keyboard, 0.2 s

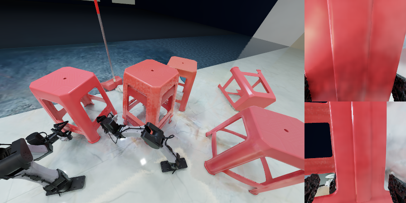R -354 711 432, -79 32 53, 28 95 -15, 94. L -598 743 402, 36 12 92, -3 99 -12, 93. Camera 879, 6 72 70, 100 -8 0

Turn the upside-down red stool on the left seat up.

R> x1
